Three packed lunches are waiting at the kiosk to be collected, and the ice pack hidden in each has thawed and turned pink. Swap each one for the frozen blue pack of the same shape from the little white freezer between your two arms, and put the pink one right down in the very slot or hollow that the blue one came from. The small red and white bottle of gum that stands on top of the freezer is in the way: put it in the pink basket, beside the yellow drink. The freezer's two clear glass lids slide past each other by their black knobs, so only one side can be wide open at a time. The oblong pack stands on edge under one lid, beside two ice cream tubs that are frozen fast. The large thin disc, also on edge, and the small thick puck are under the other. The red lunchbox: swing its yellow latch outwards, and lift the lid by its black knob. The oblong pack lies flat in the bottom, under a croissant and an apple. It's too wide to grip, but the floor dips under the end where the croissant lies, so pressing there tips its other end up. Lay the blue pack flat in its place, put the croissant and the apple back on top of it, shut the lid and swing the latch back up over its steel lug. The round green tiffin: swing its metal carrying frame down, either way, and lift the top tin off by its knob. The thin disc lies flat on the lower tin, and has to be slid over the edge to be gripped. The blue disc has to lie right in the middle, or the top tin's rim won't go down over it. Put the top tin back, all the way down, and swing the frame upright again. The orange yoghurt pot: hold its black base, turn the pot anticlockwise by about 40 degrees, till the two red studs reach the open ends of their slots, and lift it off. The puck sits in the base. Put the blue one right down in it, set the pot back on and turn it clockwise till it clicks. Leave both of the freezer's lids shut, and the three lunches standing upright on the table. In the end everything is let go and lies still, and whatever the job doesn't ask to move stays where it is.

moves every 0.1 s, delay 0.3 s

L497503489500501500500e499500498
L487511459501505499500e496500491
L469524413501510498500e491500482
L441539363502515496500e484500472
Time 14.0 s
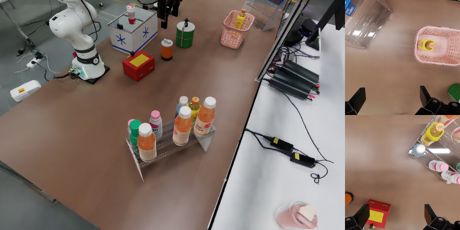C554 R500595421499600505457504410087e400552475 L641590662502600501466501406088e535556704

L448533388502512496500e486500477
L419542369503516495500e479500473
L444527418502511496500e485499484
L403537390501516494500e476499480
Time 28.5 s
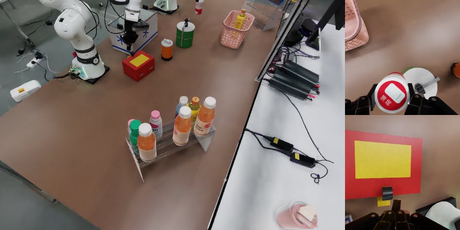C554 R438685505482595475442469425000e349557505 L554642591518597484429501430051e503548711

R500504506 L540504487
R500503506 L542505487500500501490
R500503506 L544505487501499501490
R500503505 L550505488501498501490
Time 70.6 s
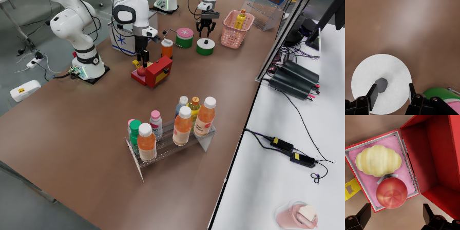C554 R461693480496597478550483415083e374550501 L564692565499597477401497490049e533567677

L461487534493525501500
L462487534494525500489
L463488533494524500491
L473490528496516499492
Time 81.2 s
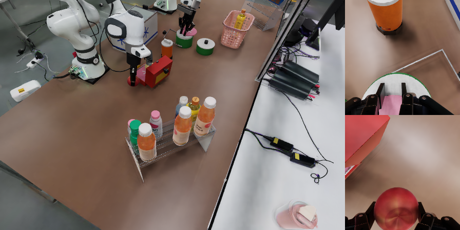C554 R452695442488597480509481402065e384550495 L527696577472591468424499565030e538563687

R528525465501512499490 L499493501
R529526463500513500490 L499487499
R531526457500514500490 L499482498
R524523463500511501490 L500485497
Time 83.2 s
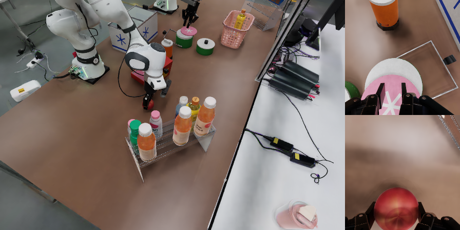C554 R473714418482598489475485404065e410562455 L532686586472591469425499566030e529555697

R500513487 L503495497
R500513487497501500490 L502495496
R500512486497501500490 L501495495
R500512486497501500490 L501495495
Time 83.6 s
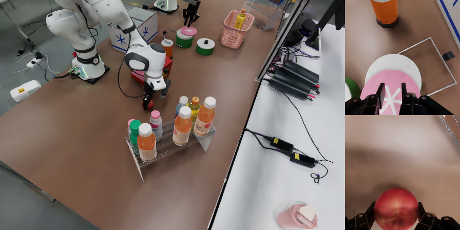C554 R473714418482598489475485404065e410562455 L534686588472591469425499566030e528555698

R500511489 L502495495
R500509492 L502496495
R501505496 L502496495
R501502498 L501497496
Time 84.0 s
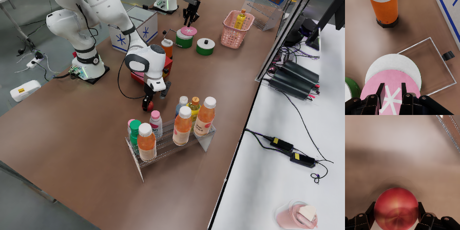C554 R472716415482598487474483405065e411563454 L534685588472591469425499566030e528554699

R500501500 L500498497
hold
hold
hold
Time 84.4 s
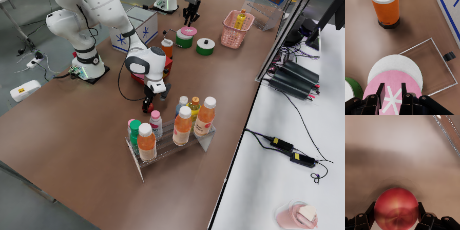C554 R473717414482598487474482405065e412564453 L534684587472591469425500566030e528554699

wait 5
R499501501500500500516
R499501501500500500516
R499501501500500500516
R499501500500500500511
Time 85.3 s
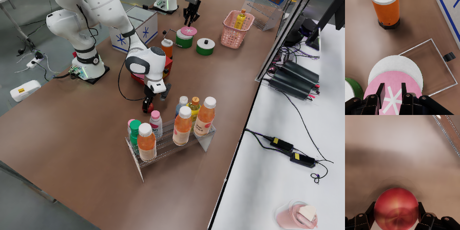C554 R473717414482597486474482405065e412564453 L534684587472591469425500566030e528554699

R500497499
R501494498
R502493498
R501494498
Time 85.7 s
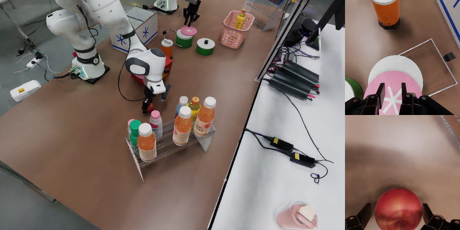C554 R472719415482598487475483405081e412565452 L534684587472591469425500566030e528554699

R499495499
R498495500
R498496501
R498486501 L502500503501495507500
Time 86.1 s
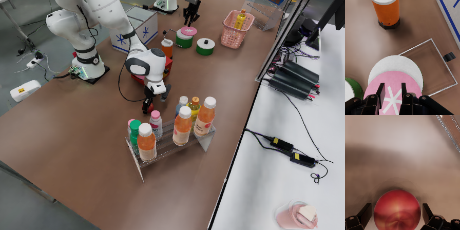C554 R473719414482598487474483405081e412565452 L534684587472591469425500566030e528554699

R498476501 L505499506502491513500
R497463505 L507498507502489516505
R495453511 L508496504501490516505
R493447517 L505496502501491515505
R490458517503500501500 L501496499500495512500
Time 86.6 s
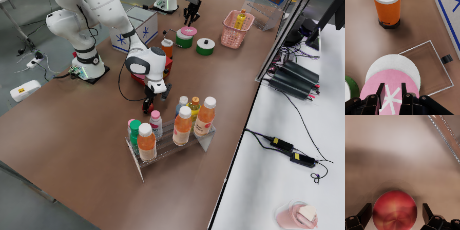C554 R474716413483598485474481405081e411564453 L535684589468589469421493561030e528555699

R489461522503500501500 L500496498500495511500
R488464527504500501500 L500495499500494512500
R490463532504500501500 L502495500501492513500
R491469528503500501500 L502496500501493511500
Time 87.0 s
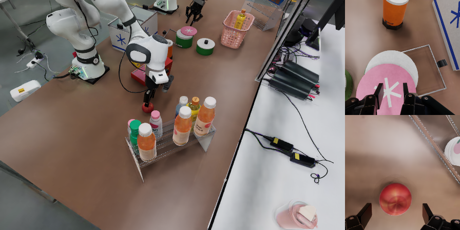C554 R476702415484597484474480406081e406558462 L537684591459585467418481553035e532556701

R491466529 L503496501501493511505
R491465531503500500500 L503496501502492512505
R492462535504500500500 L503496502503491513500
R493467530503500500500 L503496501502492511500
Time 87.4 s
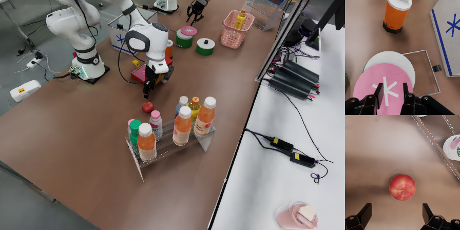C554 R475693421483597484473480406081e401554471 L538683592452580465417471548035e536557702

R492468534503500500486 L504496501502492512500
R492470538503500500486 L504497502503491512500
R492469543504500500487 L505497503503491514500
R492475537504499500500 L505497502503492511500
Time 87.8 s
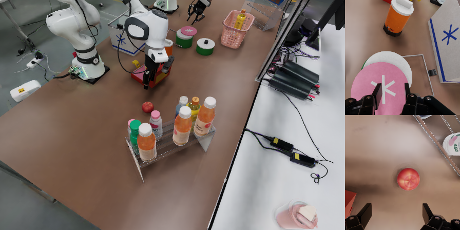C554 R475683428484597484471480406081e395551481 L539682593446575463418461542040e539558704

R491480541503499499493 L505497502503492512505
R489486545504500499493 L505497501503491512505
R488490552504500499494 L505497502503491514505
R489492544503500499500 L504498502503492511500
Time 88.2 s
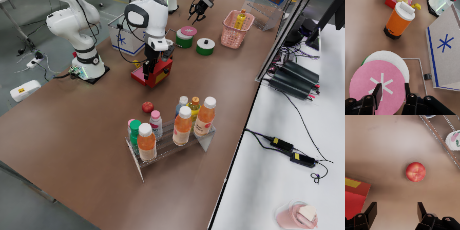C554 R475674438484598485470480407067e389550490 L541682595440569460420450534040e543559706

R488492545503501499494 L505498502503492512500
R487493547503502498494 L505497502503492512500
R486493552503503498494 L505496503503491514500
R488494543502503499500 L505497502503492511500
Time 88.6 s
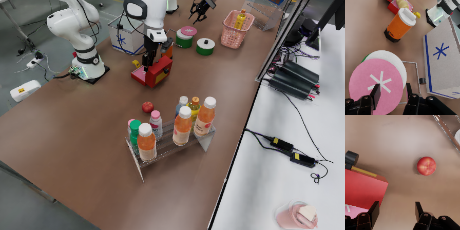C554 R473671450485598486471482406060e383550498 L542681596436563456424441526045e546561708

R486493544502503499492 L505498503503492512505
R484493546503503498493 L505498503503492513505
R483493551503502498493 L505497504504491514500
R485494542502502498500 L504497503503493511500
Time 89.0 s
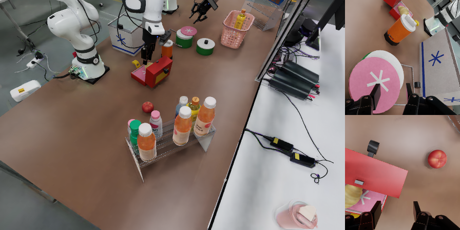C554 R471670462485598486468482407053e377551504 L543680597433557452429432520046e549563710

R483494543502502498493 L505497503503492512500
R481494544502502498493 L504497503503492513500
R478494549503502498494 L505497504504491514500
R481494541503502498500 L504499504503493511500
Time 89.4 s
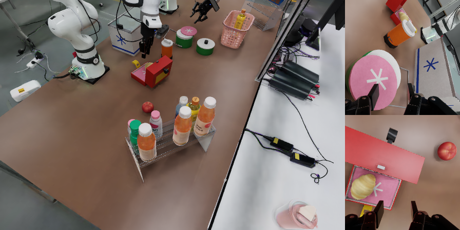C554 R468669472486598487467483407046e371552508 L545680599430551449435425514050e552564712

R480494541502502498493 L504499504503493512505
R478494542503502498493 L503500504504492513505
R475494547503502498493 L503500505504491514500
R479495540503502498500 L502501505504493512500
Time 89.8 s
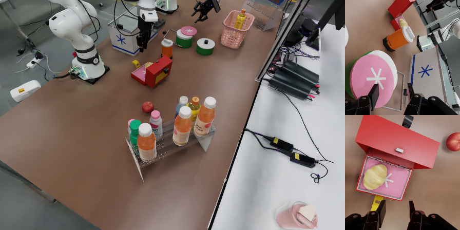C554 R463667485487598487465483408039e361555512 L547679600429543444444417507050e554566714

R477495540502502497493 L502502506504493512507
R475495541503502497493 L501503507504493513507
R471495544503502497494 L502504507504492514506
R476495537503501498500 L500504507504494512500
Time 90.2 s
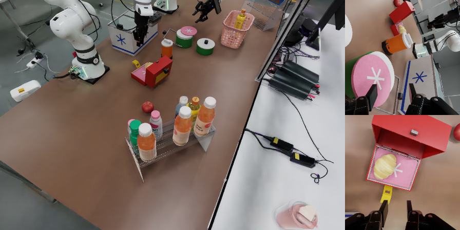C554 R458666496488598487463484409032e352558514 L548678601429536439454411501056e557568716

R474494537502501498493 L500511508504493512500
R472495538503502498493 L500516508504493513500
R469495543503502498494 L500520508504492514500
R473496536503501497500 L498518507503493512500
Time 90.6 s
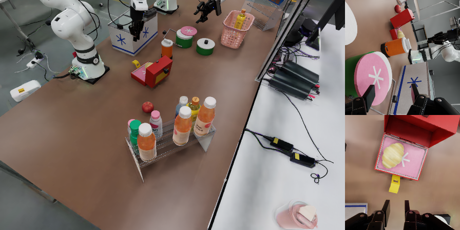C554 R451665506489599487461484409025e343563514 L550679602430529435464407496062e560571719

R471496536503501497493 L498523506503493513500
R469496537504501497493 L499528505504493513500
R465496540504501498494 L501533506504492514500
R471496534504501498500 L500529503504493511500
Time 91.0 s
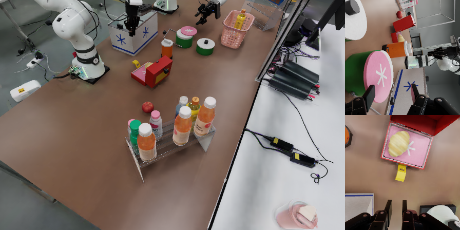C554 R444664514490599487459484410019e335567513 L552683604432524431474404493062e564575721

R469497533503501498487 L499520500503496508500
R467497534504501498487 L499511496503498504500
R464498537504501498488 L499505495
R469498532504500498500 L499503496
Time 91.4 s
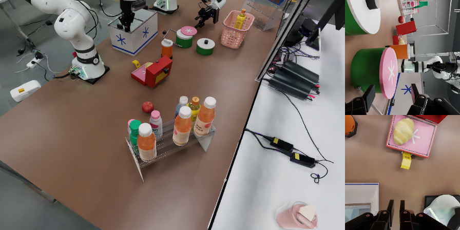C554 R435662524491599488457485411011e325573509 L552692606435516426488401489062e570583723

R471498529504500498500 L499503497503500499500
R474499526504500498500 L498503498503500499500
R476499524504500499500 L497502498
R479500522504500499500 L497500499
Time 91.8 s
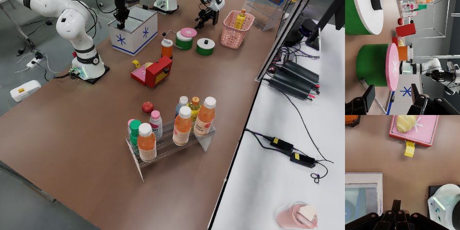C554 R427662532493599488456486412000e319578504 L553692606436515425489401489062e572585723

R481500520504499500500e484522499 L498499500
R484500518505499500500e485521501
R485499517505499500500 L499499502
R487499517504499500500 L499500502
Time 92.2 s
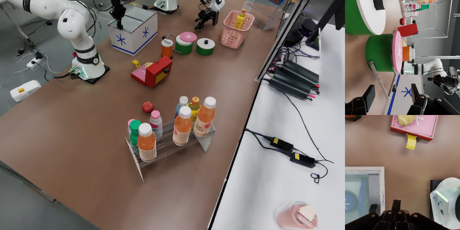C554 R422661536494599488454486412000e315582501 L552693605436517425489401488062e572585723

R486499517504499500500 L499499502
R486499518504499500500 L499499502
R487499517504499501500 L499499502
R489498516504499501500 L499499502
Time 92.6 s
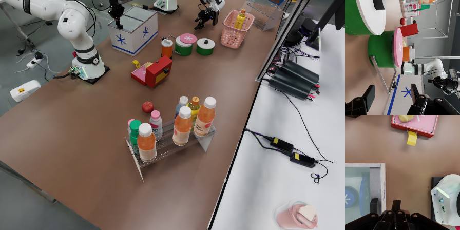C554 R420661538494599488454487412000e313584501 L552693605436517425489401488062e572585723

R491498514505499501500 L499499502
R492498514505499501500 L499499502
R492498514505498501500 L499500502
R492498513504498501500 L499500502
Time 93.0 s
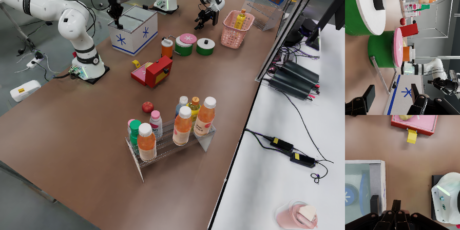C554 R418662539495599488454487412000e312586500 L552693605436517425489401487062e572585723

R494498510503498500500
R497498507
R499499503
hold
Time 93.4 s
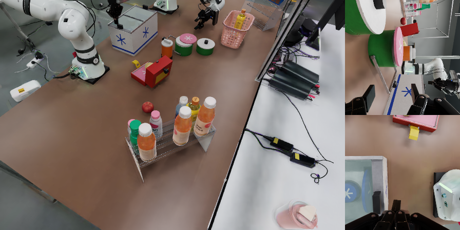C554 R417662541494599490453488412000e312586500 L552693605435517426488402487062e571585723

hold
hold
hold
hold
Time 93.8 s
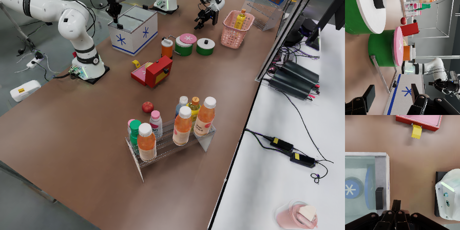C554 R416661542495599491455490411000e310589500 L552693605436517426488402487062e571584723

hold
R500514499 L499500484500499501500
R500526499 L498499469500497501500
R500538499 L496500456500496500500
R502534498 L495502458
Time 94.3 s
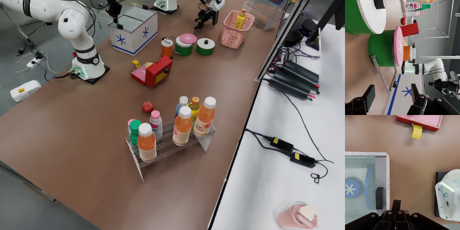C554 R416661542495599491455490411000e310589500 L552693605436517425489402487062e571584722

R505523502 L496503454499497500500
R506511508 L500504450498496501500
R507505514 L502504444497495502500
R507503514 L503504452496496502500
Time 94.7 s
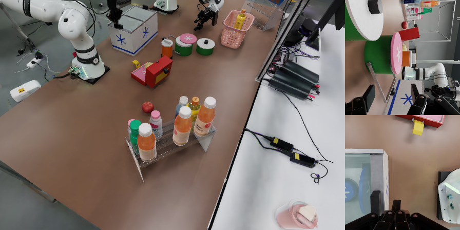C554 R415669542494599491454489412000e310590501 L550692597438520424488402484062e571584719

R512503526502499501500e519478519 L504505465496497502500
R518502538503500501500e526472527 L505506478496498502500
R523502547503500501500 L507505486497498502500
R520502542503500502500 L507505489497498501500
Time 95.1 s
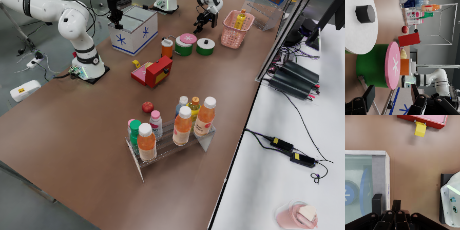C554 R417671543497600491455490411000e310590502 L549691586441520422488402484062e572586713

R521501546504500502500 L507505490497498501500
R522501550505500502500 L506504491497498501500
R522500553506499501500 L505504491497499501500
R519500548505500501500 L502504493
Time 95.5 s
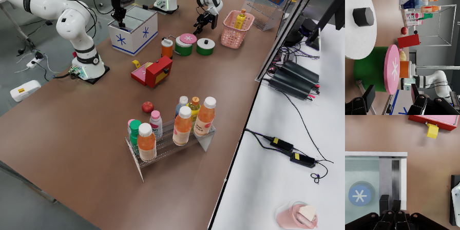C554 R422671551499600492454492411000e314588510 L549691584441519422489402484062e573589712

R517500545505500501500 L501503495
R515499541505501501500 L499503498
R513499538505501501500 L498501500
R511499535505502501500 L498500502
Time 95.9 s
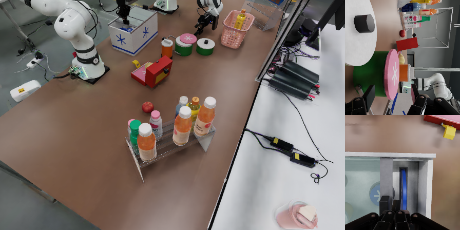C554 R427672562500600494456495411000e320583517 L550692581442517420491401486062e575591712

R509499532504502501500 L499500503
R508498529504502501500 L499500503
R507498527504502501500 L500500504
R506498526505502501500 L500500504
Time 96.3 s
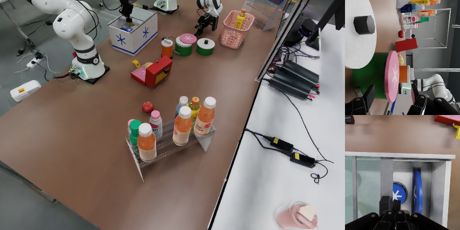C554 R431672568501600496456496410000e324581521 L550692580442516420491401487062e576593712

R506498526505502501500 L500500504
R506498526505502502500 L500500503
R505497524505502502500 L500499503
R503497522504502502500 L499499502
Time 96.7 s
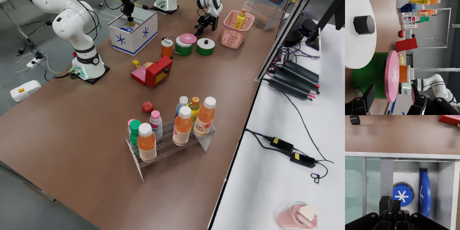C554 R433672572501600496456497410000e326580524 L550693581442516420491401487062e576593712

R502497519504502502500 L498499502
R502497518504502501500 L497499502
R501497517504502501500 L497500502
R501497517504502501500 L497500502
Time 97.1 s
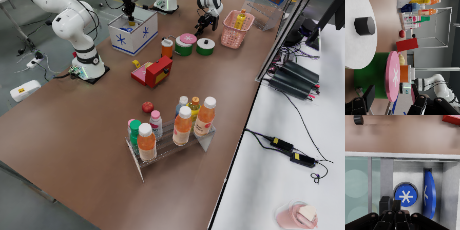C554 R434672574501600496456497410000e327580525 L551693581442517420489401487062e576593712

R500497515504501502500 L498500502
R498498510503501503500 L498499502
R498499507502500502500
R500497507 L500498501
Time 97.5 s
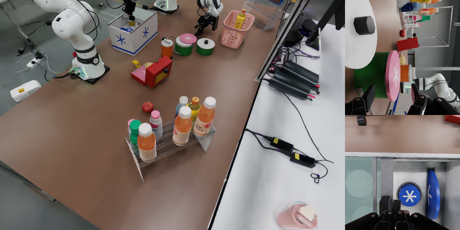C554 R435672576502600498455499411000e328579525 L550693581442517421489402487062e575592712

R501496506 L501498500
R501496506 L501498500
R501496506
R501496506
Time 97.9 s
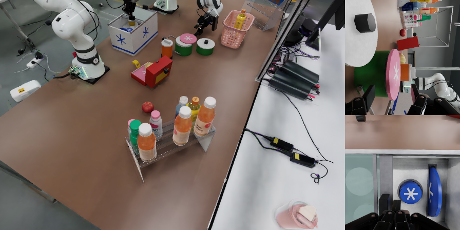C554 R434672577499600499455499411000e330577524 L550693581441517421490402486062e575592712

R501496506
R501496506
R501496506
R501496506
R498491499 L496500496
R495486493 L492500492
R488486480501500499516 L484500481
R483487469501500499516 L478500472
R479492460499499499514 L476501466
R482496464 L483503470
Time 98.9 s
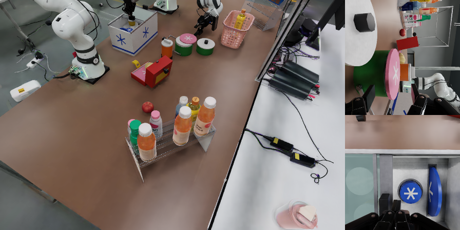C554 R434672577499600500455500411000e330576523 L549692581441517421490401486062e575592711

R484499462496499498516 L492504477
R488498461495499497516 L501504483498496500500
R490497461495499496515 L506504486498496500500
R491496462495498496500 L506503487498496500500
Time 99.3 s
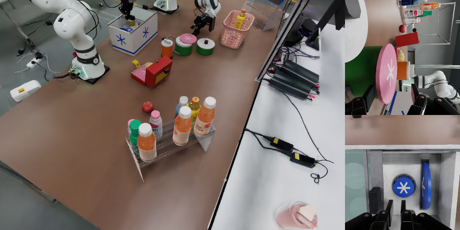C554 R429670572497600504454502411016e327575516 L541692576439518423490402485062e574592707

R491496464495498496500 L504503488497497500500
R491496466495497496500 L501502490497498500500
R492496467495497496500 L499502494
R492496467495497496500 L499502497
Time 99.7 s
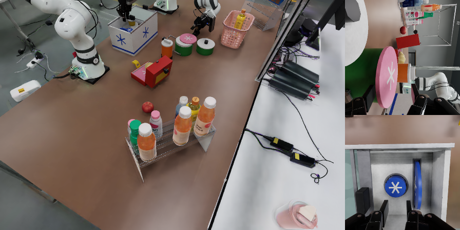C554 R427670568496600504453502412031e324576513 L543692574441519421490402485062e575593706

R492495467495497496500
R494495470496497496500
R495495473496497497500 L500498501
R496496475496497497500 L500498502
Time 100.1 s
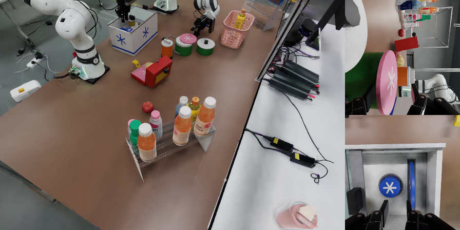C554 R425670565497600504453502412031e322577511 L543693572442516420491401487062e576596706

R497496476496497497500 L500499502
R497496477496497497500 L500499503
R497496478496497497500 L500499503
R498495481496498496500 L500499503
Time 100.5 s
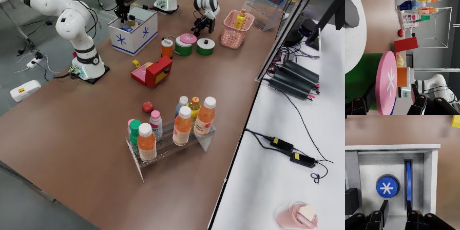C554 R425670564497600504452502412031e320578510 L543693572442516420491401487062e576596706

R500495487497498496500 L500499503
R502495493498499496500 L500499503
R503495497499499496500 L500499503
R503497499 L499500503
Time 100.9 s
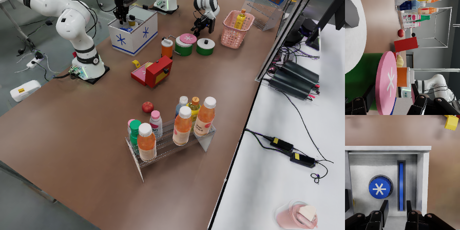C554 R423670560496600501454500411031e319580509 L543693572442516420491401487062e576596706

R502499500 L498500503
L498501503
L497501502
R500501502 L498501502
